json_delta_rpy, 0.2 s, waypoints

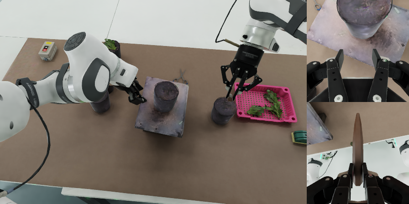R 425 -207 269, -63 25 -74, -35 -94 -1, 17. L 463 99 183, 17 -43 -89, -95 -33 -2, 55. Camera -10 5 864, 54 6 -84, 9 -100 -1

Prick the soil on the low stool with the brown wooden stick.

{"right": {"position": {"x": -20.6, "y": -48.4, "z": -6.9}, "rotation": {"roll": -3.8, "pitch": -7.3, "yaw": 5.7}, "grip": 0.00}, "left": {"position": {"x": 9.0, "y": 2.2, "z": 0.7}, "rotation": {"roll": -2.6, "pitch": 0.4, "yaw": -9.5}, "grip": 0.64}}
